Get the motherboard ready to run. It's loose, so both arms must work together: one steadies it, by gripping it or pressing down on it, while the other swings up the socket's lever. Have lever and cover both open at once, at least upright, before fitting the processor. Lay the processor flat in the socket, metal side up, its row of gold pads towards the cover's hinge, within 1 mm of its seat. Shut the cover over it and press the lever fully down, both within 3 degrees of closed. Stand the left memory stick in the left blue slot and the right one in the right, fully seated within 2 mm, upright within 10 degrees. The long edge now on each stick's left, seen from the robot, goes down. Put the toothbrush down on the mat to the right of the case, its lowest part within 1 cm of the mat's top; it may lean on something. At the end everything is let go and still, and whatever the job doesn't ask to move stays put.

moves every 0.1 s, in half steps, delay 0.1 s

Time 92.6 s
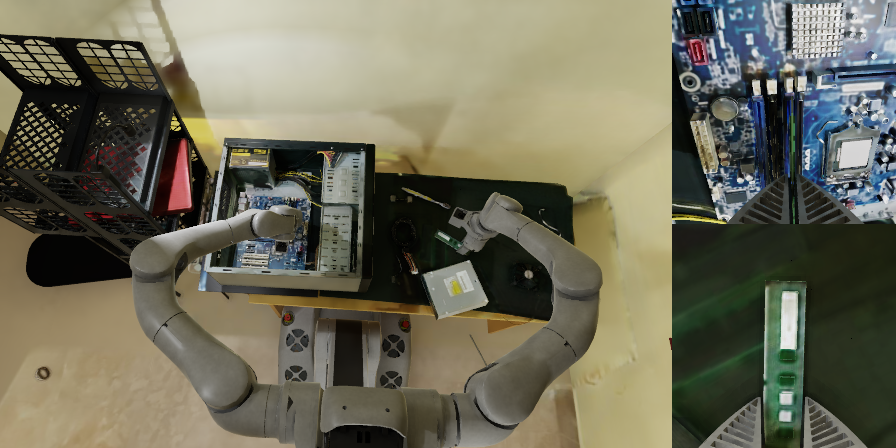C570 R614842357500600500552500586029e627714287 L464829379492591541401488506002e416699306

R504496502500500498495 L502502500
R504498502500500500495
R506498502500500500495 L502502500
R506498502500500500505
R506498500 L500502502498498494500
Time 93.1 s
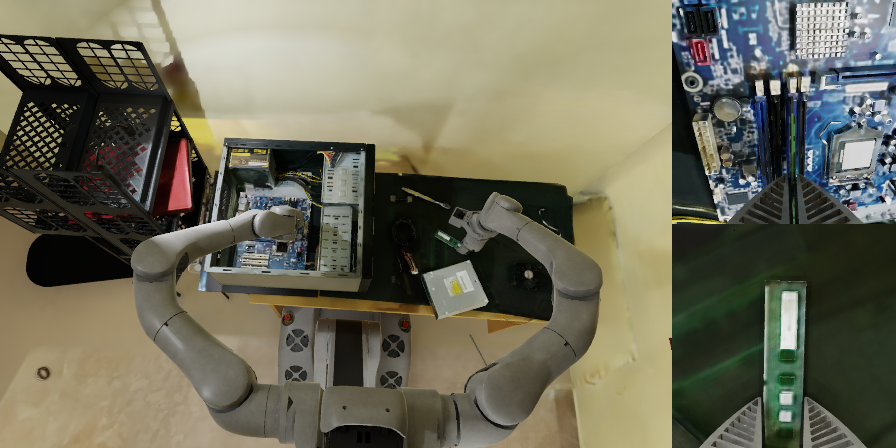C570 R614842357500600501552500586028e627714287 L465830379492591541401488506002e416699306

R504498500 L498502502498498490500
L496502500497500488500
L496500500497500488500
L494500504493500488500
L492500506491500486500
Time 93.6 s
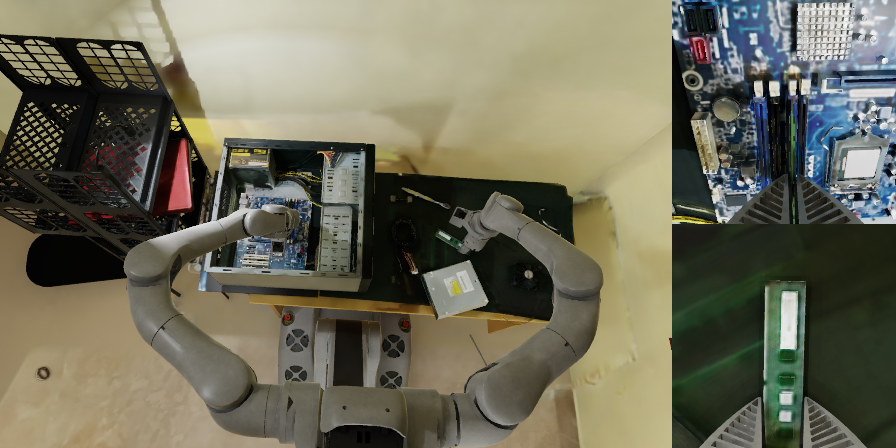C570 R614842357500600501552500586028e627714287 L465831378500592538400497506002e413699304

L492496506496500492500
L494494504
L498494504
L498494504
L498494504
L498494504
L500496504
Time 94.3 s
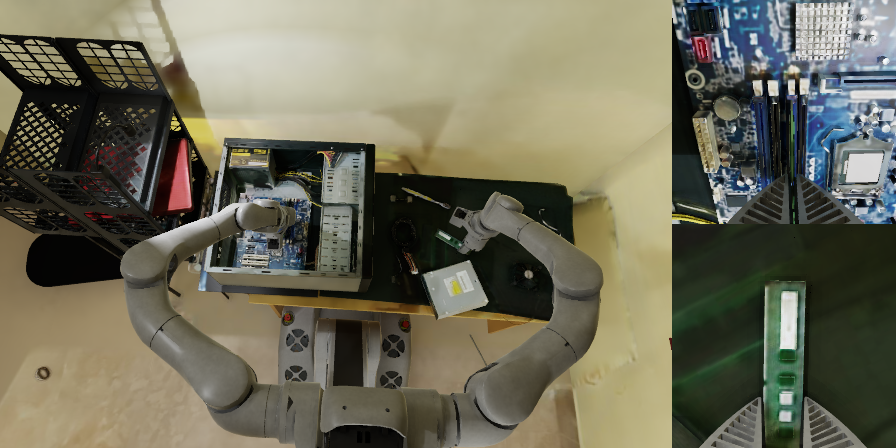C570 R614842357500600501552500586028e627714287 L464832378504593536400502506002e412698303

L500498504
hold
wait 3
L502502500498498500500
L502504500
L500506500496500500500
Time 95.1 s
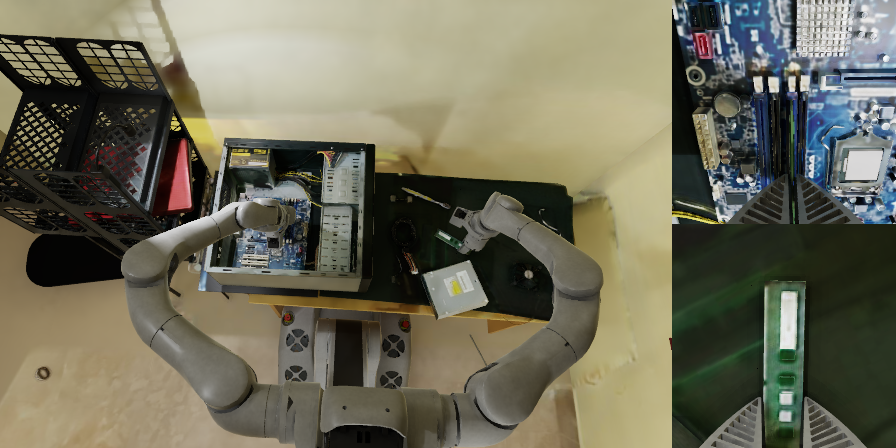C570 R614842357500600501552500586028e627714287 L464831379504593535400502505002e412698304

L500508498
L500506496
L502504490
L501504488
L499506488
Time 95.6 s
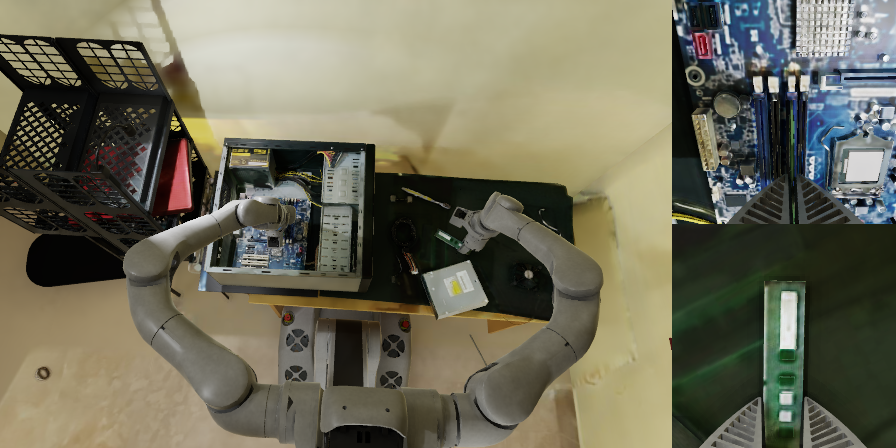C570 R614842357500600501552500586028e627714287 L464832379503594534400502505002e413698304

L500506490
L502506492498502500500
L502506494
L502506494
L502506494498504500500
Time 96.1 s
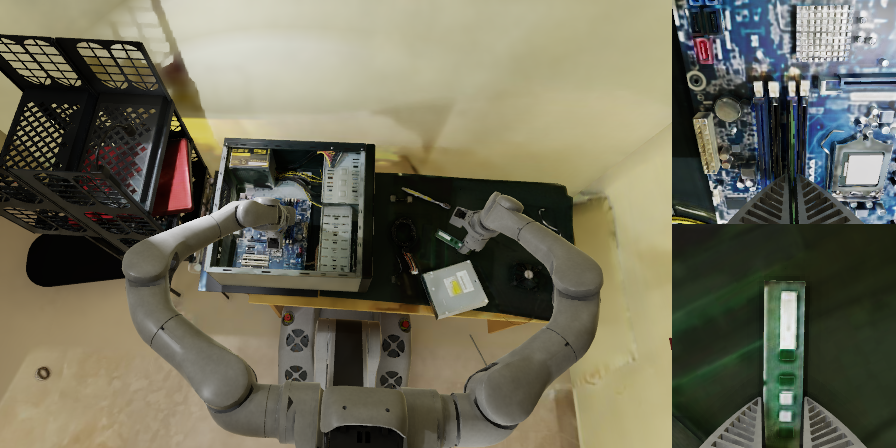C570 R614842357500600501552500586028e627714287 L464832378504594534400502506002e413698304

L502506494
L500506496
L500506498500498500500
L500504498
L500504496
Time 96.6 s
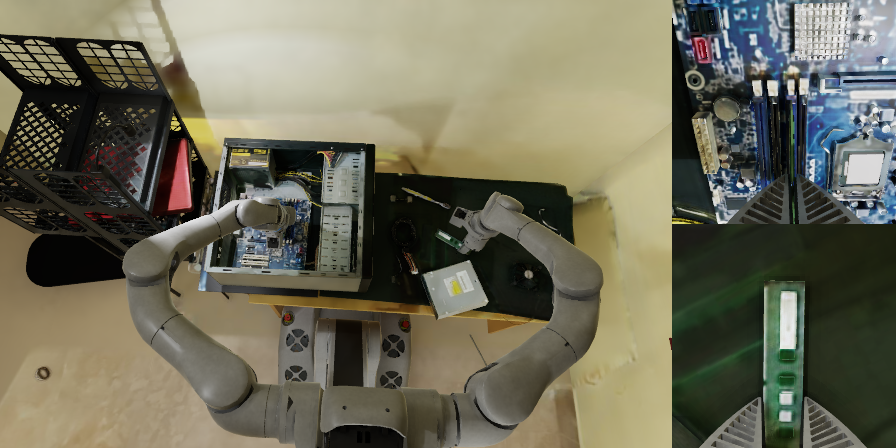C570 R614842357500600501552500586028e627714287 L464832378504594534400502507002e413698304

L500504494
L500504496
L500504496
L500504496
L500502496
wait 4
R500490500 L500502500496500500500
R500478500 L500504500494500500500
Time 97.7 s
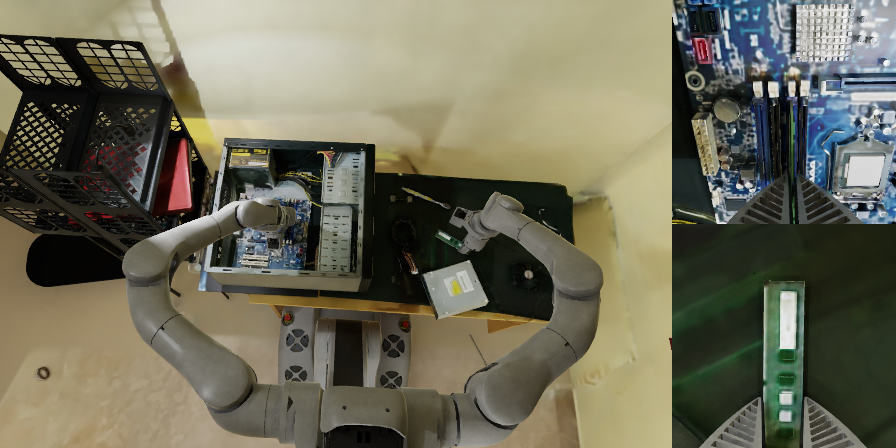C570 R614842357500600501552500586028e627713287 L464833378504594533400502506002e413698304

R498448498 L500502504494500500500
R496424498 L502500506494500500500
R472414505502480510500 L502502506494500500500
R452416506503458518500 L500502504494500500500
R432416507507448526500
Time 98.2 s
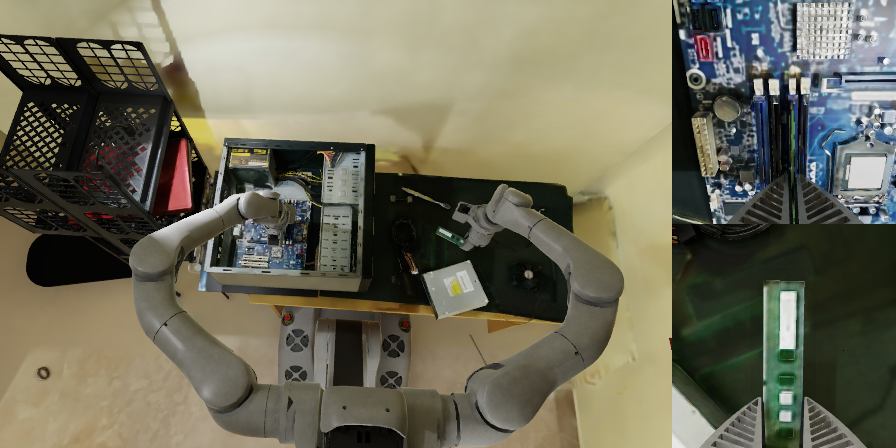C570 R611827356496600500542502591028e631706284 L464833378503596528400502506002e416698306

R424416510509444528500e524486463
R424418506513444527500e520496465
R424422502515446527500
R422420502517446527500
R422416508521446527500
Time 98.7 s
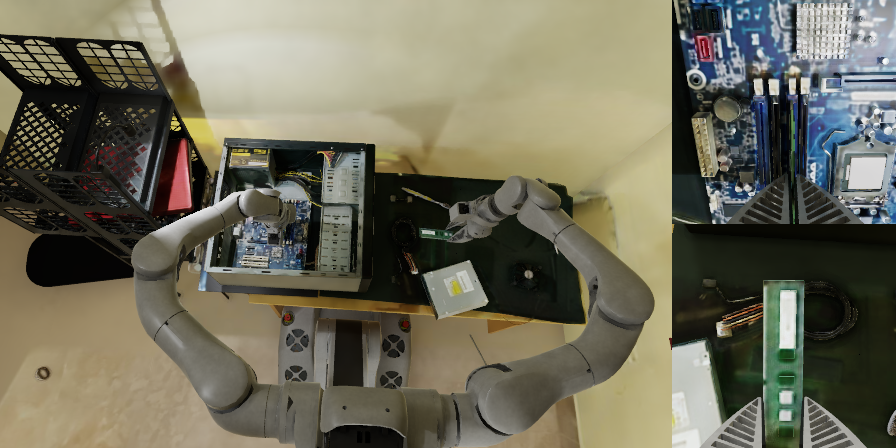C570 R592807356472596501493497600028e636702276 L464833378503596527400502506002e417698307

R424422508523446527500
R424426508525448525500
R420438506527448525500
R414446508529450527500
R408458512531450527500
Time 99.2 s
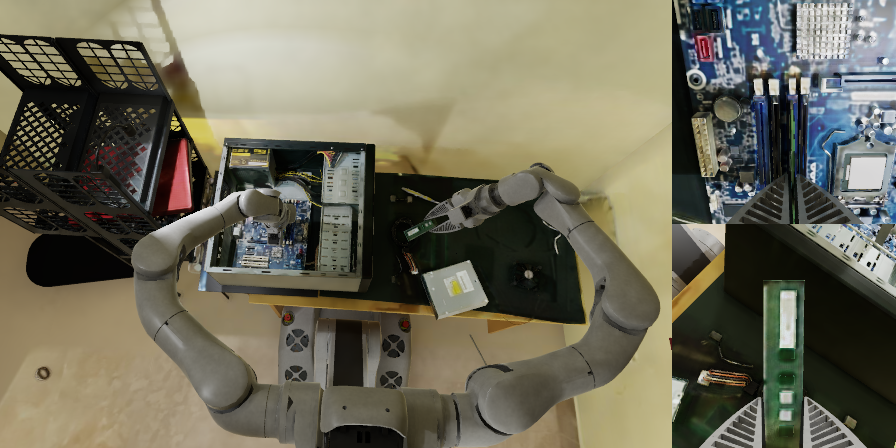C570 R572788358450586503452469582028e636702277 L464833378503596527400502506002e417698307

R404468512533452524500
R396480513535454524500
R393486515535454526500
R391492515537456526500
R388498513537458526500e440568551
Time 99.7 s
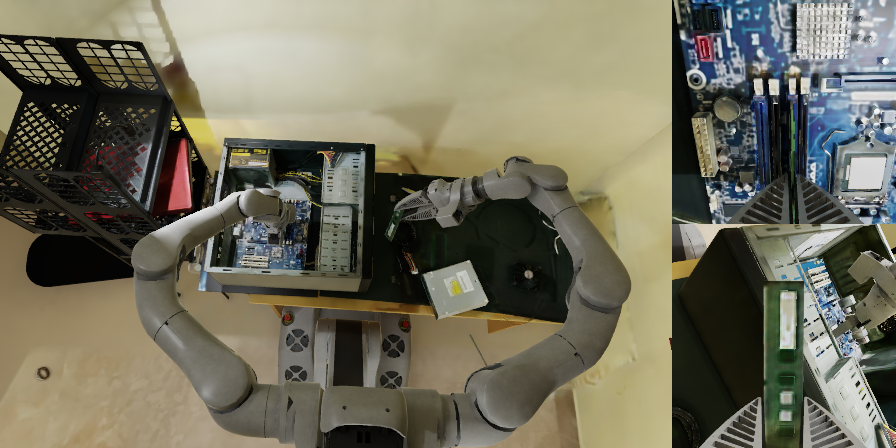C570 R548780364431572505436435541028e628709287 L464833378503596527400502506002e417698307

R386500511539462526500e436576543
R386510505539464526500
R428508497521478517500
R463506490504490510500e476522511
R486500495
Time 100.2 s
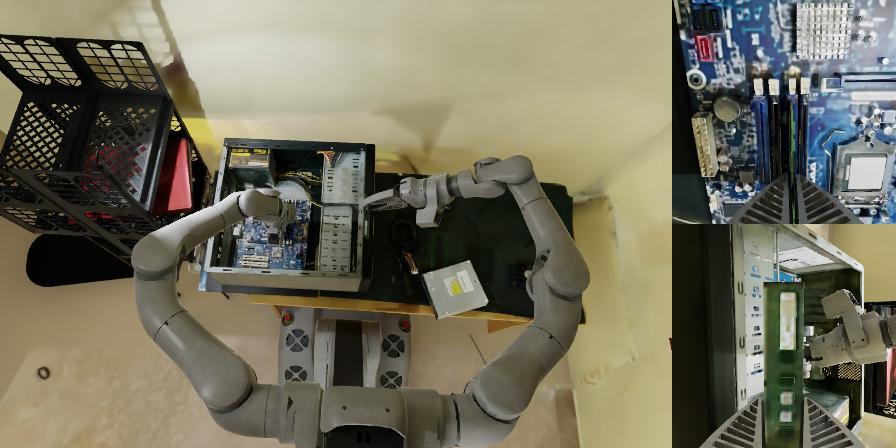C570 R527780368419558504442419502028e616721296 L464833378503596527400502506002e417698307

R492496498
R494494500
R494494500
R494494500
R496498500
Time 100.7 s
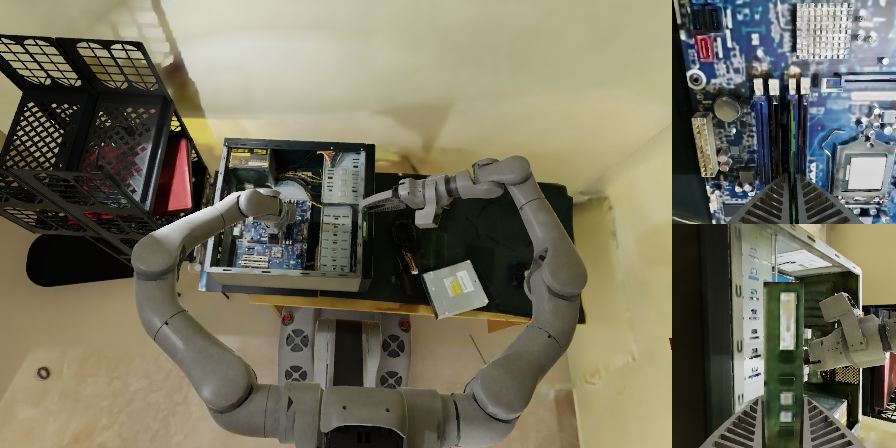C570 R526780368418557503443418502028e615722296 L464833378503596527400502506002e417698307

R496498500
hold
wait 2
L500500502500500500514
L500500502500500500509
L502500504500500500505
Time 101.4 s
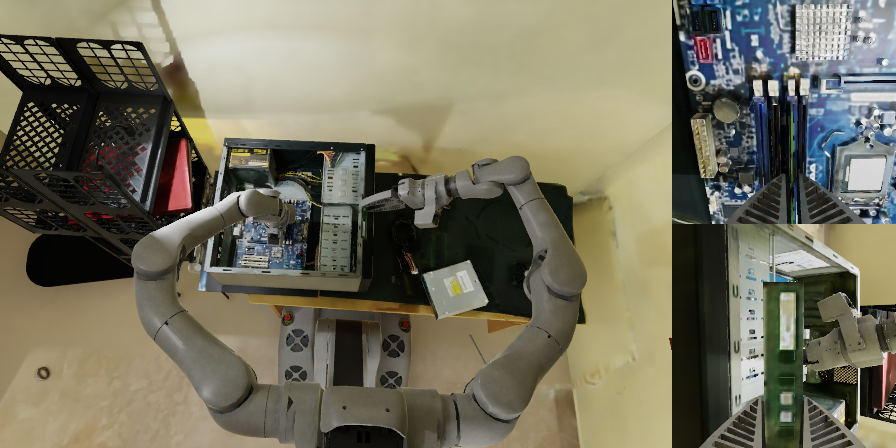C570 R526779368418557503443418502028e615722296 L464834378503596527400502506009e417698307

L502498504
hold
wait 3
L500470494
L499444486
L503422486502500496500
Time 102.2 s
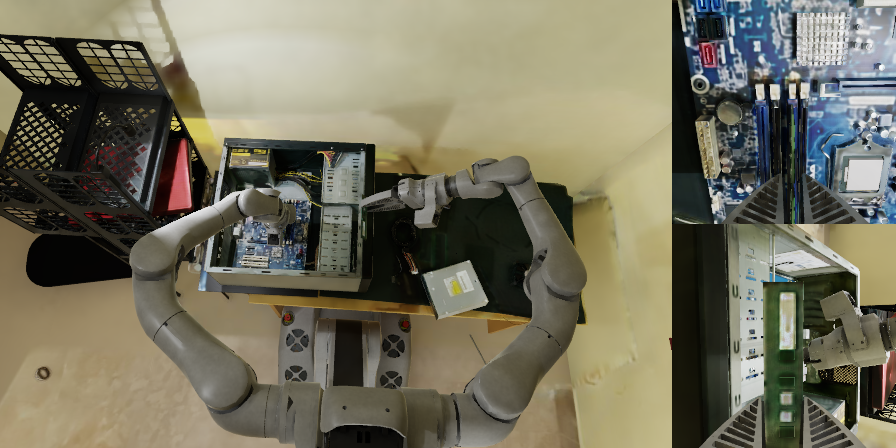C570 R526779368418557503443418502028e615722296 L464831376503596526400502506011e415696306

L509416484502500494500
L523404481501500488507
L535396478501500480507
L539392478501500478511
L541394476501500478508e460482448
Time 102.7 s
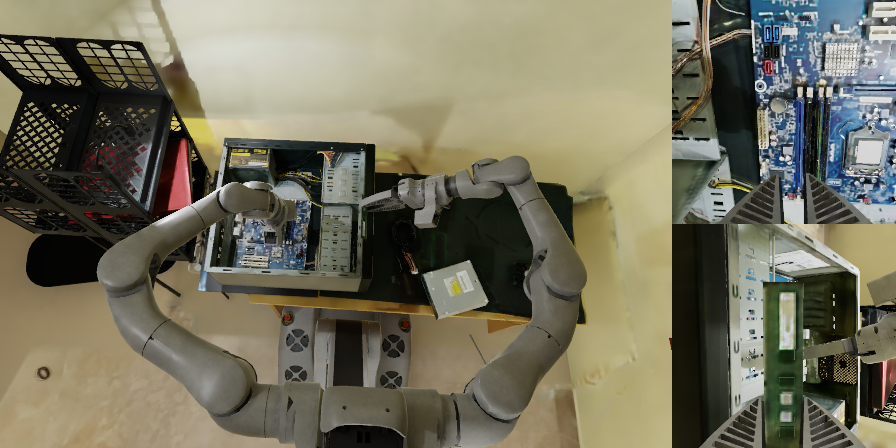C570 R526779368418557503443418502028e615722296 L470808370514596526401513505018e406687297

L549402478501500478510e466490456
L552424466499498480507
L567434471499498480500
L579434484501498478500
L592444488501500478500
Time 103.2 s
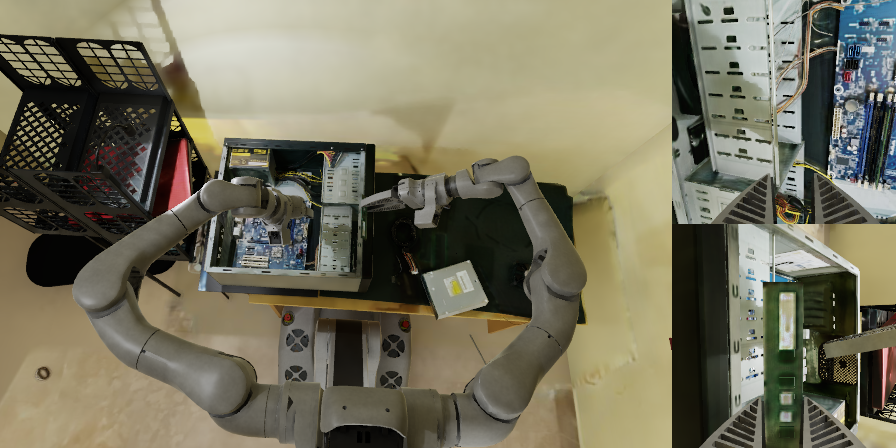C570 R526779368418557503443418502028e615722296 L486786363533591525406533504028e400684289

L602452487501500478500
L607456485499500478500
L609460483499498478500
L600474487499500480500e513524521
L590484488499500482500e515530525
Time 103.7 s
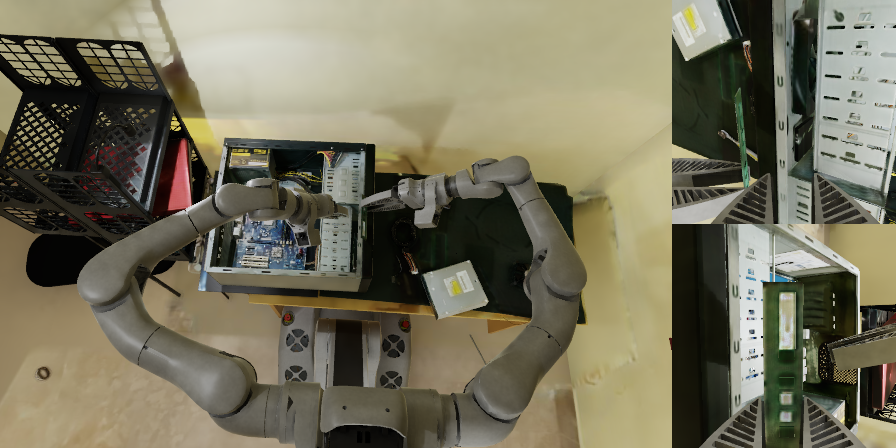C570 R526779368418557503443418502028e615722296 L512774360551582526414551504028e402683291

L559518487496500492500
L536526498
L522528509
L518532509
L512520507500498500495
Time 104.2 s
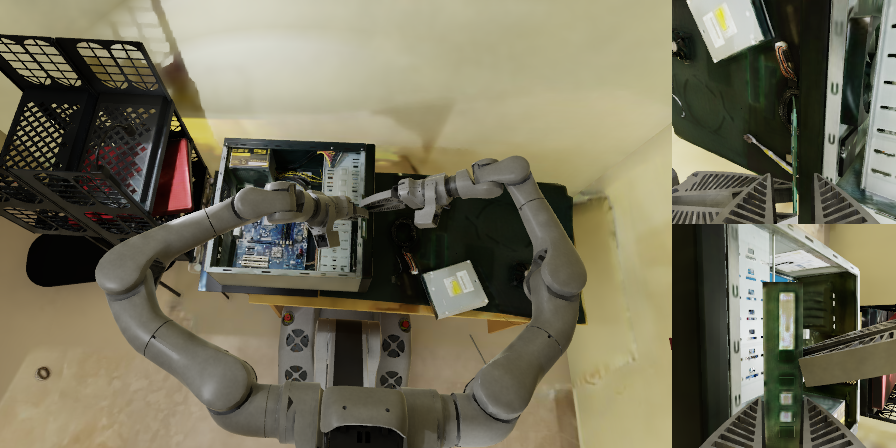C570 R526779368418557503443418502028e615722296 L524777360555580524417556504028e406688297

L504510504500498500495
L498504502500500500490
L498504502500500500490
L498504502500500500490
L498504500500500502493
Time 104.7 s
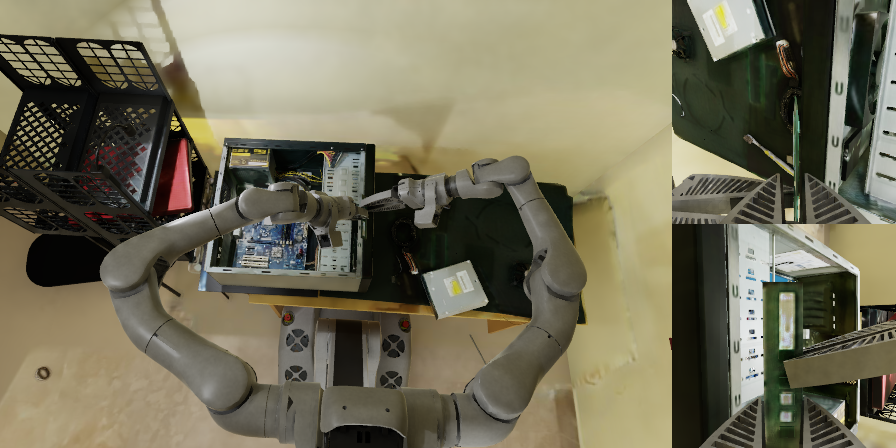C570 R526779368418557503443418502028e615722296 L526778360556579524418557503013e407689298

L498504500500500502495
L500500502500500500495
hold
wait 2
L500498500502500500505
hold
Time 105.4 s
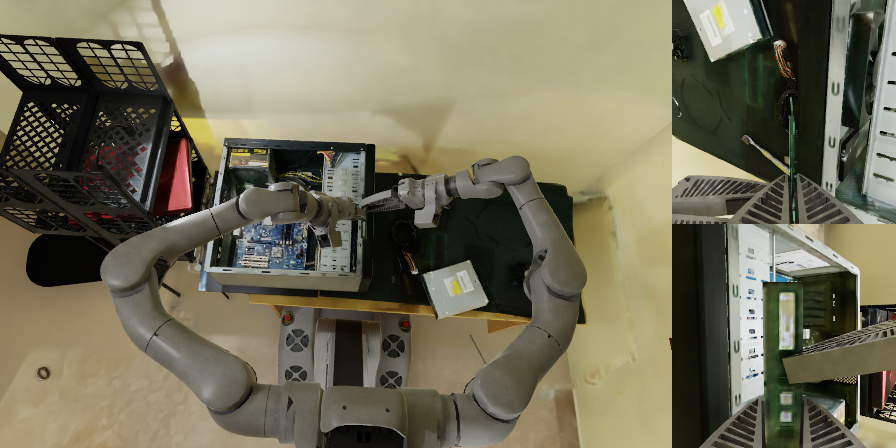C570 R526779368418557503443418502028e615722296 L525779360555580524417556503003e407689298

hold
hold
hold
hold
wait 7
R500500500500500498515
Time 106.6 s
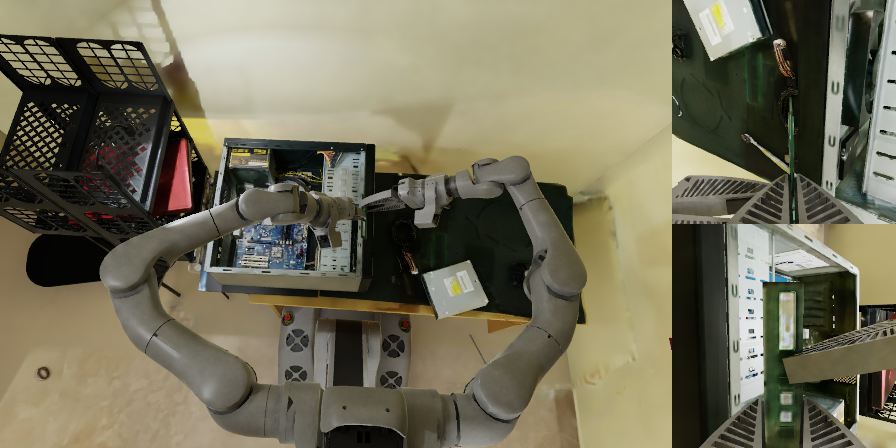C570 R526779368418557503443418502028e615722296 L525779360555580525417556504002e407689298

R500500500500500498515
R500500500500500500510
hold
hold
hold
